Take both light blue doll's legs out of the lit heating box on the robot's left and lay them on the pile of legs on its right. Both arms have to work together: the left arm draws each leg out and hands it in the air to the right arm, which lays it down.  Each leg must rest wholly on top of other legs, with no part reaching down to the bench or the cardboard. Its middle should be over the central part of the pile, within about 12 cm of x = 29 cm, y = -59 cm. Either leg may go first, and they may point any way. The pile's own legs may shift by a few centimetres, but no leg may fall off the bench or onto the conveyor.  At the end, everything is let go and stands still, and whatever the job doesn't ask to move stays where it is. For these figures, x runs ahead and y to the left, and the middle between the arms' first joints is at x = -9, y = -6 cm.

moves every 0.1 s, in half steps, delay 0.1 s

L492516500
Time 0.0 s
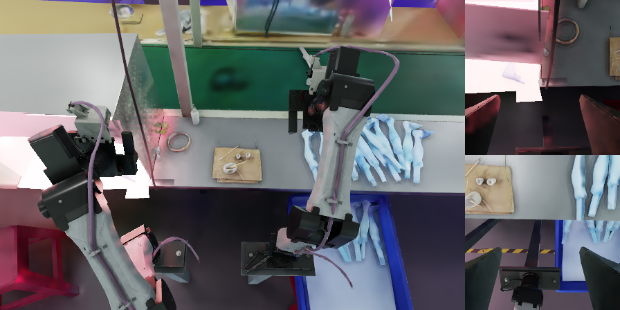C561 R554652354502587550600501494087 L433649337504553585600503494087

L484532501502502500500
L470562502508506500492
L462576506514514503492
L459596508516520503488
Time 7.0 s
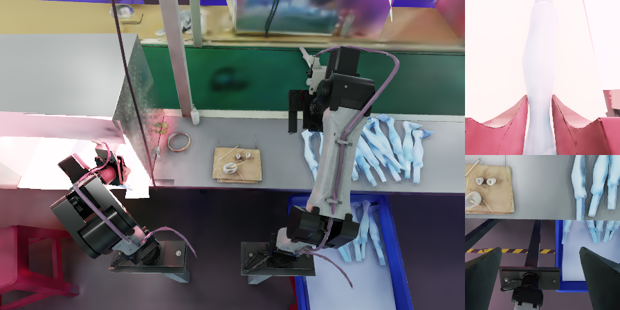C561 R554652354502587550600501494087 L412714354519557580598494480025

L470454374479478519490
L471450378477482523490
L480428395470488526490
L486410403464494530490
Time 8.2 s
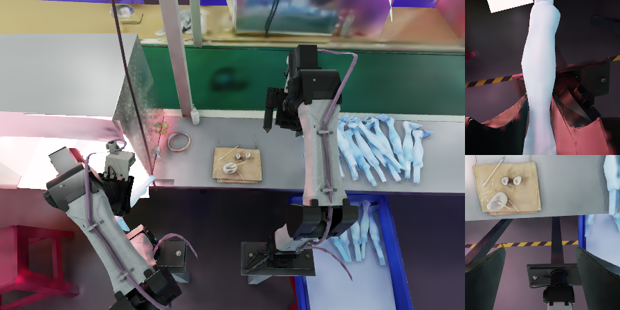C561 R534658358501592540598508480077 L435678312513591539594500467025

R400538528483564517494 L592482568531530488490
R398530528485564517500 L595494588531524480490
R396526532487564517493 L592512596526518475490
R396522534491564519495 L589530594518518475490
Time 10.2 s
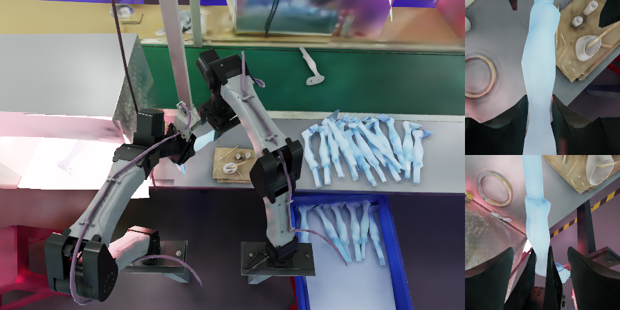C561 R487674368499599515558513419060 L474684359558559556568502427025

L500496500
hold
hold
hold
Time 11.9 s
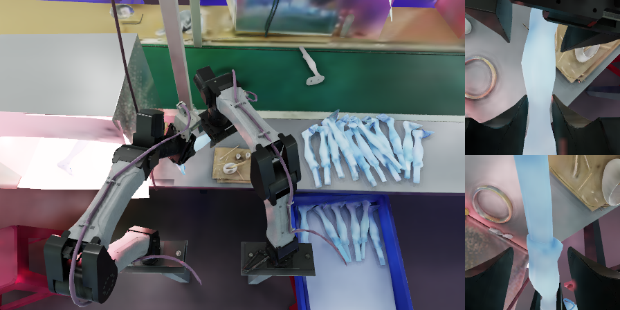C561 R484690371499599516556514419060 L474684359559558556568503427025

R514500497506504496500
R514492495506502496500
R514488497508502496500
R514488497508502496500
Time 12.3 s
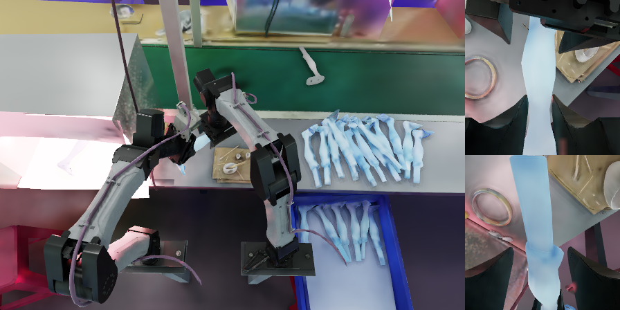C561 R484692371499599516556514418060 L474684359559558556568503427025

R514488495506502498500
R514488495506502498500
R510490497506502498500
R508494500
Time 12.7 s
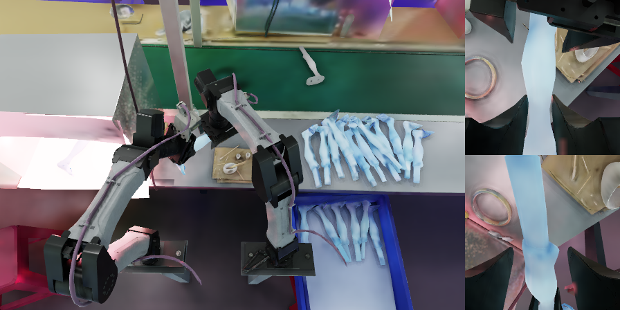C561 R485690371499598519555516418060 L474684359559558556568503427025

R506500500
R502504500
hold
hold
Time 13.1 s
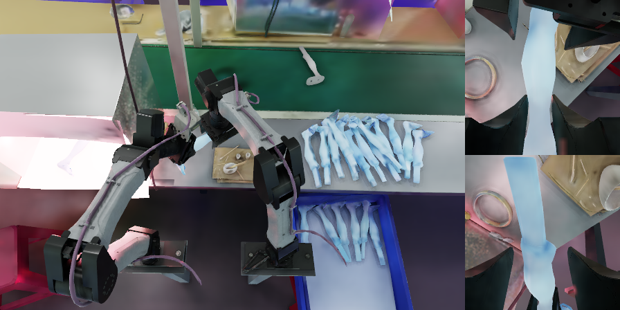C561 R486690371500598520555516418060 L474684359559558556568503427025

hold
R500500500500500500460
R500500500500500500460
R500500500500500500460
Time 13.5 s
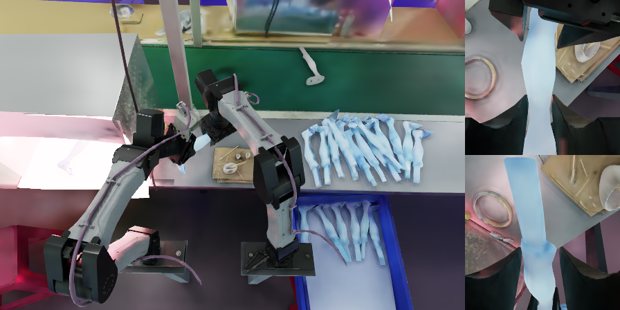C561 R486690371500598520554517417031 L474684359559558556568502427025

R502502498498496500470
R500500498498496500470
R500500498498496500470
L500500500500502502532
L500500500500502502532
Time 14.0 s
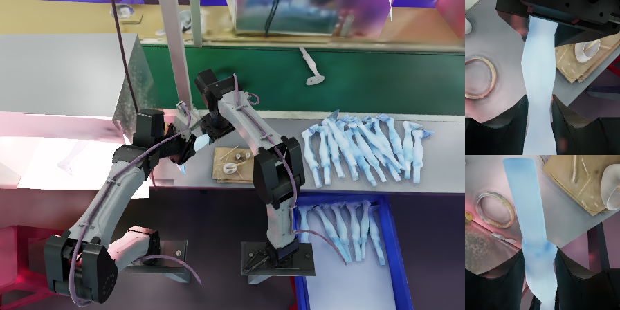C561 R486690371500598520554517417031 L474684359559558556568503427029

L500498500500502500527
hold
hold
R496500502
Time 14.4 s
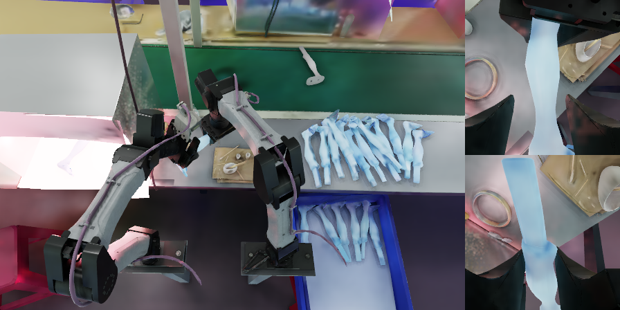C561 R486690371501598519556516419031 L474684359559558556567504426056

R496500502
R496500502 L492480492
L485462483
R516498505504504502490 L462432466508492496500
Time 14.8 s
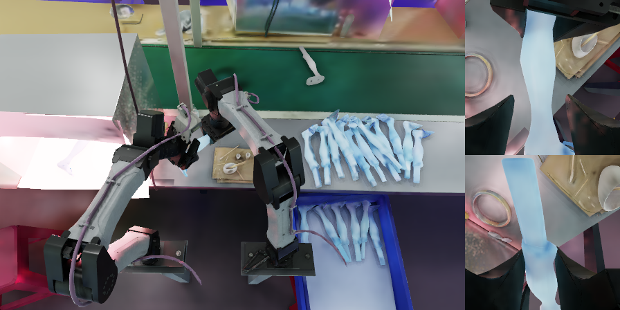C561 R486690370500598519556516419031 L474684356559562552567500425056

R538496506506508502490 L443412448516486495500
R576496507512512505490 L426440425525472491500
R612488507516516507490 L419476413529462488500
R638482506520518507490 L412522427523464485500
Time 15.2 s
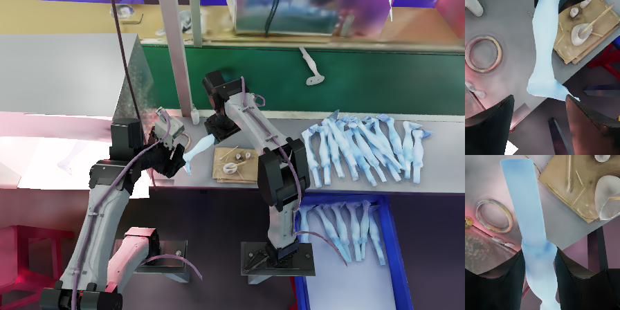C561 R495691373499597523549521416031 L461673344552551568577506437056

R644484505522516507490 L415548451515472485500
R644492503520514507490 L417550489517486485500
R640498500516512505490 L420548505525498487500
R638502500514512505490 L409542521535504488500
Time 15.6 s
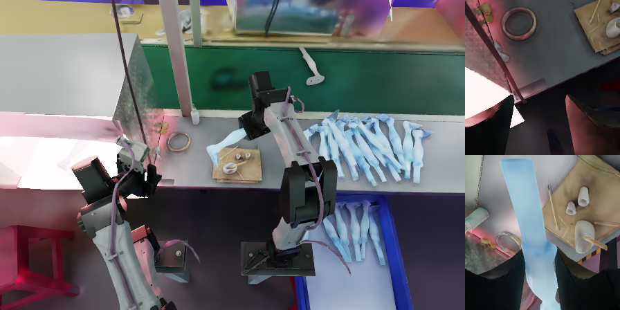C561 R521688377500593536535534413031 L442680338536543583591504458056

R634502502516510505490 L396546528541504488500
R634502502516510505490 L386546533547502491500
R632504502514510505490 L378542535550500495500
R630504504514510505490 L374538534544498499500
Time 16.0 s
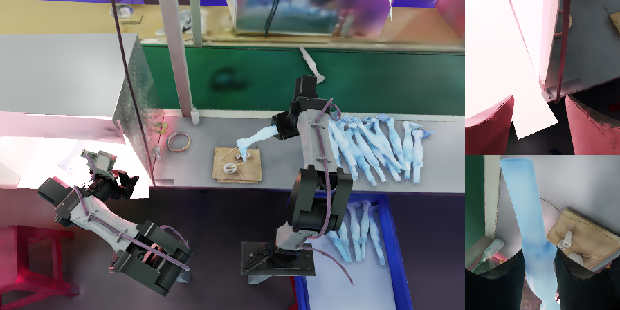C561 R546688380502590544522542412031 L422691343536527589593497463056

R628508506514510507490 L366532534540494502500
R628516510510510507490 L349518537533494512500
R629520516508510506490 L346518535523494511500
R633512526510510505490 L344522533511496513500
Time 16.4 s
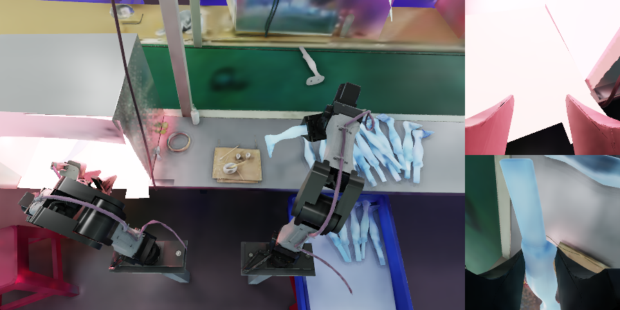C561 R570690380505588547510546412031 L399699348533514593594499466056

R636500530514512501490 L346526529501498512500
R638500530514514499490 L344530527491500513500
R638504530512514501490 L344538523481502515500
R640508531510514501490 L353540517471504516500
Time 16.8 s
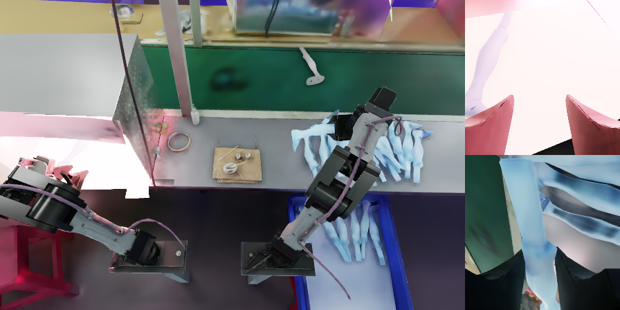C561 R594691385510586551499551414031 L373702354533518593594503466056

R643512529508516500490 L361542512465506516500
R633514524506516500490 L391540505469506512500
R625514522504514500490 L420540501473504510500
R597512518504512500490 L458536497482502505500
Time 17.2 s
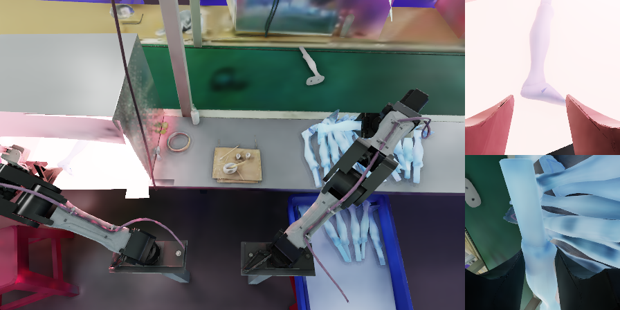C561 R618693389515584551490553416031 L354705357534533588593504463056

R575510517504508500490 L480528495488502501500
R539506510 L494524496492500498500
R519502509 L496522498494500498500
R506502504 L496522498
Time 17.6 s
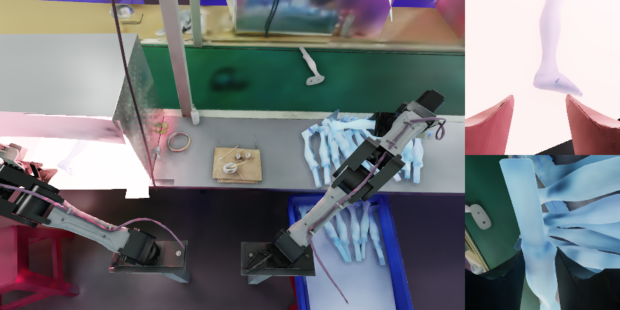C561 R627694390518584551487554417031 L352706357534537587592505462056

R506502504 L498520498
R504504504 L496518500
R504504504 L498510500
R504506502
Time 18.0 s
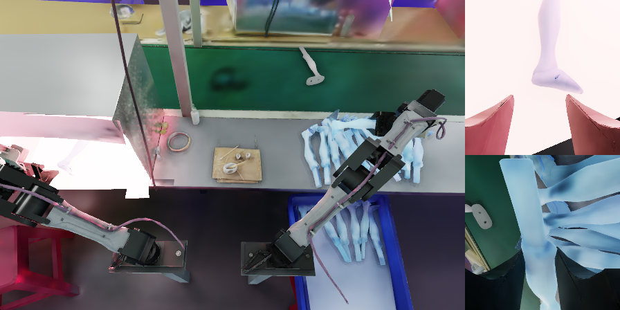C561 R627694391518584552487554417031 L352709356534538586592503462056

R504504502
hold
hold
hold
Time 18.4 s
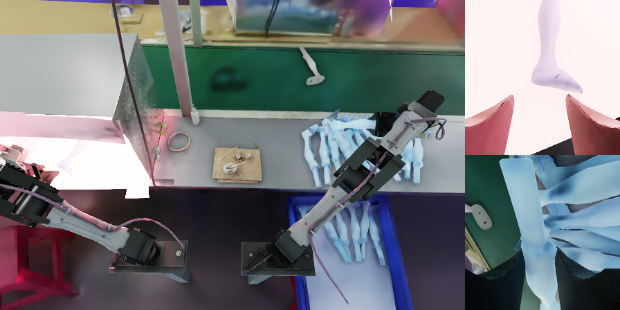C561 R627695391517584552487554417031 L352709356534538586592502462056

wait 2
R502508500498502500490 L509496517502504500500
R502514502 L520494533502506500500
R504526502498504500490 L535494556502510500500
R506536504498506502490 L552492571500514496500
R500536500496506504490 L549490551498510494500
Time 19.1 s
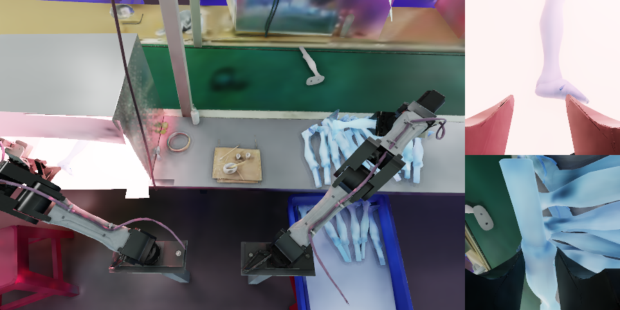C561 R629695393519582554488556418031 L354709364537539584590505457056

R496552496492508508490 L542500541498506494500
R496558496490508507490 L534508534
R494554496490508505490 L531506520496500494500
R494552496490508505490 L535508516494500492500
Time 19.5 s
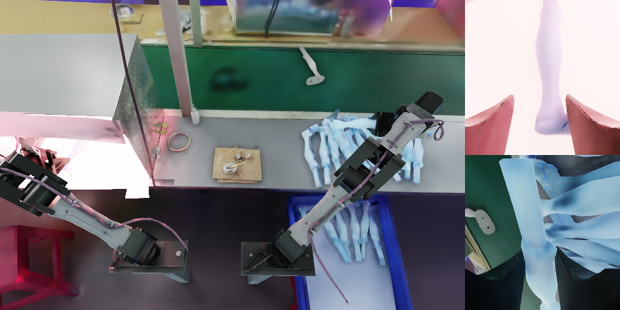C561 R630698393519583553486556418031 L358712371540539583589505455056

R496550494492508506490 L531508516496500496500
R496550494492508506490 L529512514494500496500
R492548494492506506490 L528506508494500496500
R492544494490506505490 L524504507
